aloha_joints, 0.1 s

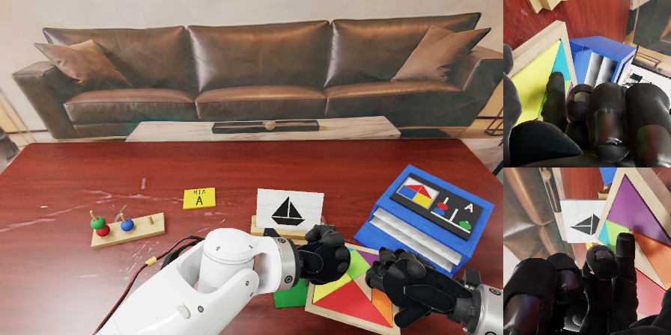R joints -96 -24 62 -97 -110 3 -41, 414 -268 102, 53 -10 -84, -53 -81 -24, 40, tips -60 -128 168, -30 -173 164, -30 -151 102, -14 -149 95, -3 -130 70. L joints 65 -82 -42 -79 140 -27 24, 460 -149 97, 47 -17 -87, 15 -95 26, 40, tips -32 129 203, -15 171 193, -1 133 118, 2 131 100, 14 126 83. Camera 165 -9 616, 73 1 -68, 1 -100 0
[1.138, -1.428, -0.726, -1.383, 2.451, -0.477, 0.427, 0.43, -0.032, 0.129, 0.203, -0.015, 0.171, 0.193, -0.001, 0.133, 0.118, 0.002, 0.131, 0.100, 0.014, 0.126, 0.083, -1.676, -0.417, 1.076, -1.691, -1.914, 0.055, -0.722, 0.42, -0.060, -0.128, 0.168, -0.030, -0.173, 0.164, -0.030, -0.151, 0.102, -0.014, -0.149, 0.095, -0.003, -0.130, 0.070]

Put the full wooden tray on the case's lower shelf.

[1.086, -1.523, -0.687, -1.286, 2.459, -0.458, 0.458, 0.43, -0.032, 0.130, 0.203, -0.015, 0.172, 0.193, -0.001, 0.133, 0.118, 0.002, 0.131, 0.100, 0.014, 0.126, 0.084, -1.725, -0.369, 1.107, -1.676, -1.862, 0.097, -0.750, 0.42, -0.060, -0.128, 0.168, -0.029, -0.173, 0.164, -0.030, -0.151, 0.102, -0.014, -0.149, 0.095, -0.003, -0.130, 0.070]
